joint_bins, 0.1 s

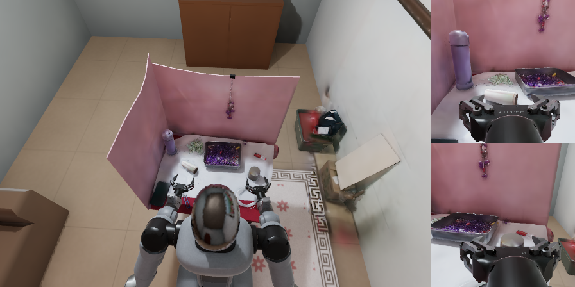R joints -105 72 31 127 12 -13 -1, 424 -217 117, 96 15 -25, 17 -99 2, 102. L joints 110 -73 -33 -129 -17 14 -1, 414 205 104, 94 -17 -29, -17 -99 5, 102. Camera -182 -7 1381, 55 3 -83, 6 -100 0

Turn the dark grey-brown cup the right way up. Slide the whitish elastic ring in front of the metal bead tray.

131 123 131 127 133 123 121 243 126 130 133 128 131 130 129 154
